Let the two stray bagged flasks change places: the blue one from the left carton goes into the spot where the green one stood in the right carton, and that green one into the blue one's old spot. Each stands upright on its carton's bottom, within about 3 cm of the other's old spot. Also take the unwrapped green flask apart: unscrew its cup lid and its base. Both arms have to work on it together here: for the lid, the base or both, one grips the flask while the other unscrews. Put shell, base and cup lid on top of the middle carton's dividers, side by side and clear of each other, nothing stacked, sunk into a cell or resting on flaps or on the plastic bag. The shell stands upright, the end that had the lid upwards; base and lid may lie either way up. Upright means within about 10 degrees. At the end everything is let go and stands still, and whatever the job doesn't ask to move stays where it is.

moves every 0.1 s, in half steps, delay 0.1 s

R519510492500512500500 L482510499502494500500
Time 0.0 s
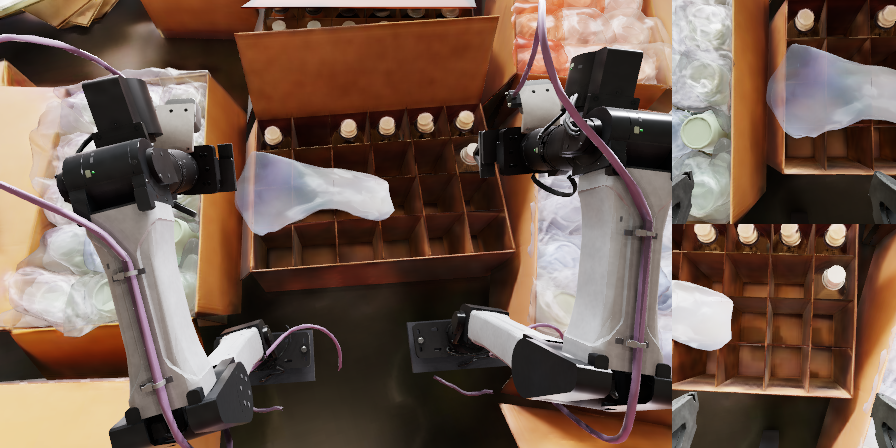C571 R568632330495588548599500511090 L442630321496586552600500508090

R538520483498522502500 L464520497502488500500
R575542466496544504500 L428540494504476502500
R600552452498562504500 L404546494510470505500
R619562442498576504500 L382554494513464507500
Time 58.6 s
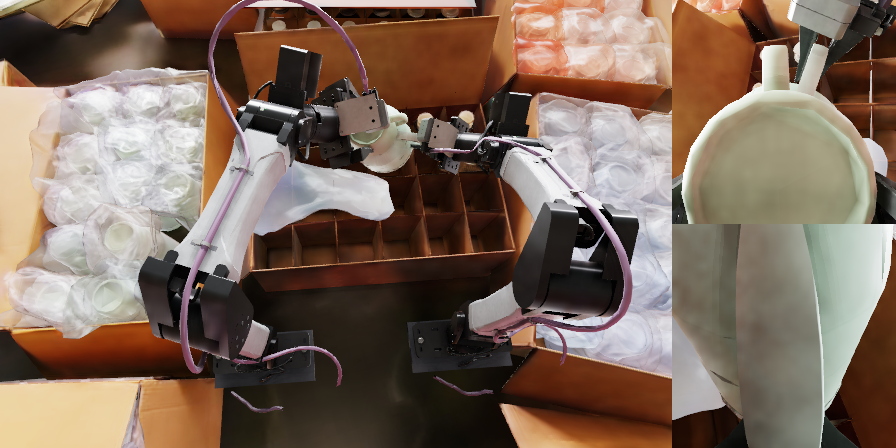C571 R539667358426550544522457587014 L511641349565561544532531410085

R511500507 L508492525470400449490
R511500507 L508492525472400450490
R511498509504502496490 L506494525472400450490
R511498509506502497490 L504494522474398448490
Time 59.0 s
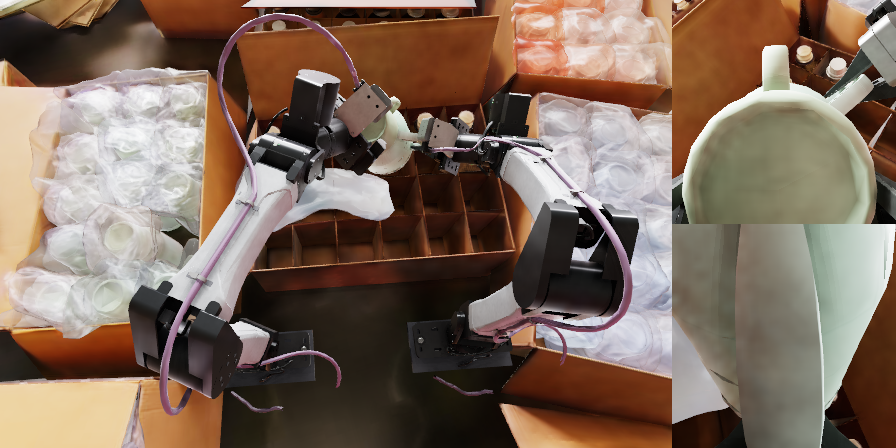C571 R539667358426551544524459588014 L512640349551558563573509432085

R511498509506502495490 L502494520476398448490
R507496509506500495490 L501496518478400450490
R495484508512494499490 L496510520476402456490
R493478509516492501490 L485514517475416468490
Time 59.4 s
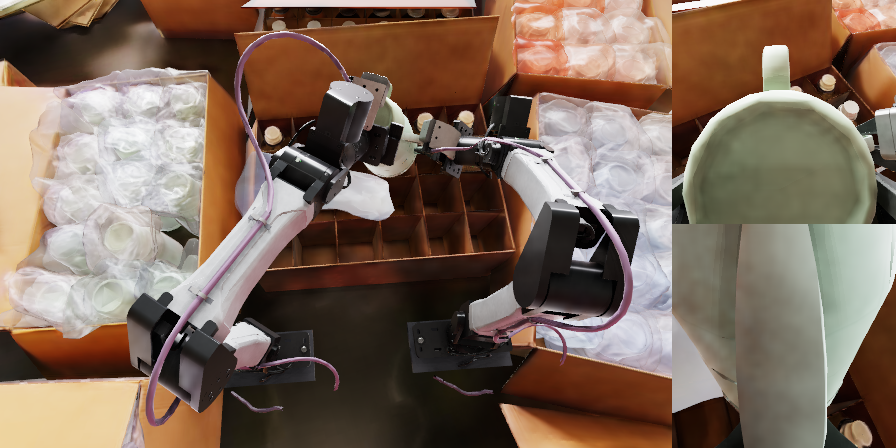C571 R541670357430556545527462589014 L514635349536554576593482469085

R493476511516490501490 L481514512476430478490
R491476511518490501490 L476502502481452488490
R491474511518490501490 L470490494486466499490
R491474511518488501490 L469490489489476507490
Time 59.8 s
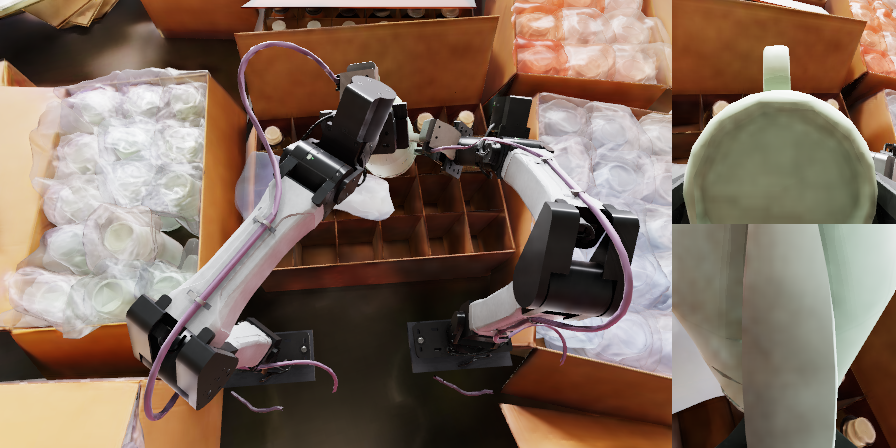C571 R541671357431556545528463589014 L514628348528554580594466490085

R491472511520488504490 L461498483487480513490
R491468513520488504490 L457532486484480521490
R491464515522488506490 L462558495480482524490
R491462515522488506490 L468576503480482526490
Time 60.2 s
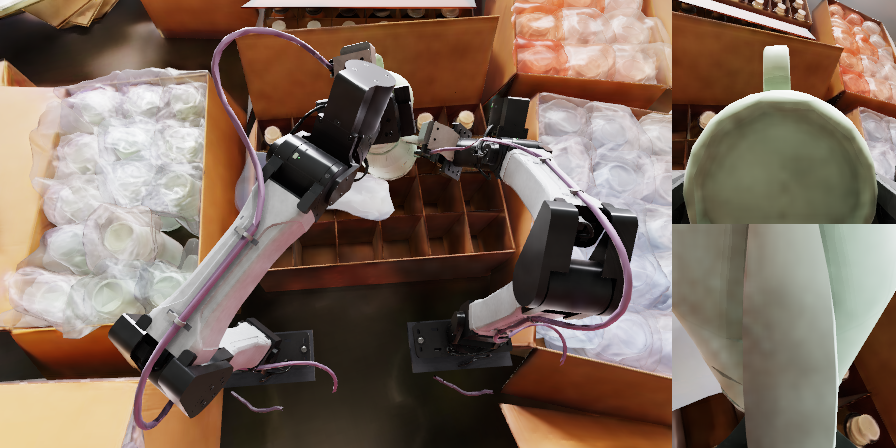C571 R542672357431558544527464589014 L513618345530549581592461489085

R491462515522488506490 L469578508480482526490
R491460515522488506490 L471572510482482525490
R491460515522488506490 L471572510482482525490
R491460515522488506490 L471570512484482525490
